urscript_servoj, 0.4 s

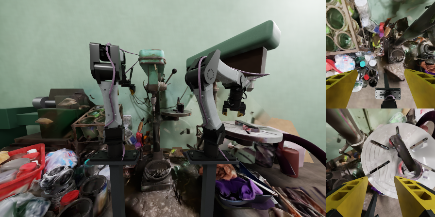R joints -60 63 52 -45 -17 -23, 181 -440 545, 52 -31 -80, -53 -85 -1, 54. L joints 13 78 98 -83 5 11, 276 272 680, 46 2 -89, 3 -100 -1, 94. Camera -416 2 655, 99 0 -12, 0 -100 0
servoj([-1.0556, 1.1055, 0.9009, -0.7852, -0.2974, -0.4042]) # right
rq_move(109) # right
servoj([0.2318, 1.3534, 1.7029, -1.4489, 0.0870, 0.1887]) # left
rq_move(0) # left

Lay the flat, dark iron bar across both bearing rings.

halt
